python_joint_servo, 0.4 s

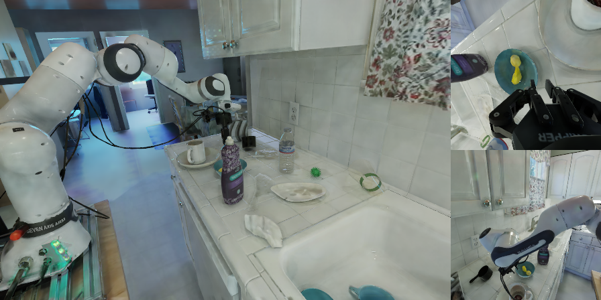R joints 24 47 -9 -73 -13 101 48, 653 121 85, -21 -40 -89, 39 80 -45, 28. Camera 187 -693 476, 45 80 -39, 85 -52 -8
arm.servo_j([0.413, 0.820, -0.159, -1.268, -0.222, 1.757, 0.830])
arm.gripper.move(0.028)

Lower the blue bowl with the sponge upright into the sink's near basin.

arm.servo_j([0.425, 0.829, -0.169, -1.260, -0.230, 1.753, 0.843])
